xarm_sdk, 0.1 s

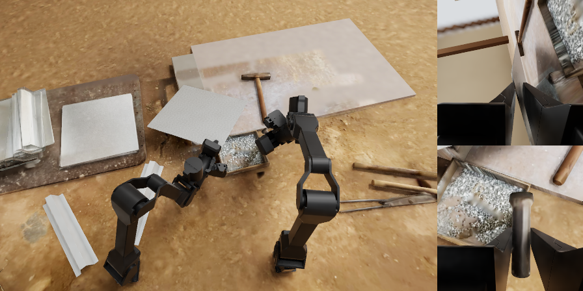R 408 -258 107, 42 26 -87, 52 -86 -1, 15. L 402 -51 101, 88 -46 -10, 1 22 -98, 6. Camera -119 -40 925, 53 -2 -85, -6 -100 -1
right.set_servo_cartesian([408.1, -257.9, 106.8, -179.5, -29.9, 31.0])
right.set_gripper_position(146)
left.set_servo_cartesian([402.4, -50.8, 101.1, -95.6, 11.5, -118.4])
left.set_gripper_position(59)

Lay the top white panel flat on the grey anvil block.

right.set_servo_cartesian([408.1, -257.9, 106.6, -179.5, -29.8, 30.9])
right.set_gripper_position(0)
left.set_servo_cartesian([401.4, -51.8, 91.8, -101.2, 4.4, -118.5])
left.set_gripper_position(179)
